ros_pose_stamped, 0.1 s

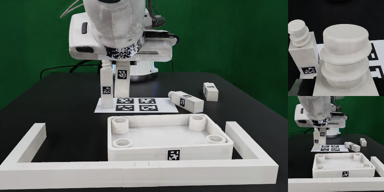R 402 -57 138, -85 10 -52, 12 99 -1, 30. Camera 1004 -89 232, -95 13 -28, 13 99 1
pose: {position: {x: 0.4023, y: -0.0566, z: 0.1383}, orientation: {x: -0.057, y: -0.869, z: -0.026, w: 0.491}}
gripper: {position: 0.0300}

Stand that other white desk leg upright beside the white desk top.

pose: {position: {x: 0.4208, y: -0.0868, z: 0.1074}, orientation: {x: -0.017, y: -0.797, z: -0.017, w: 0.603}}
gripper: {position: 0.0180}
